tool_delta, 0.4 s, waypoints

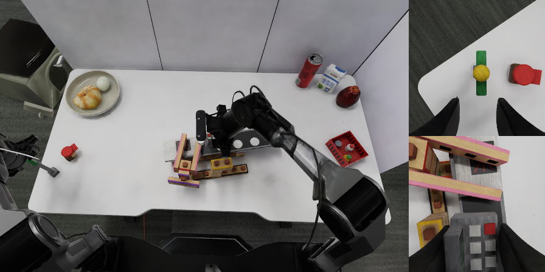R 17 667 298, -34 93 10, -5 -12 99, 38. L -511 667 232, -28 94 20, 59 0 80, 30. Camera 859, -1 91 42, 100 1 0

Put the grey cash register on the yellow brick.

R491466508510499493462 L500500500500500500499
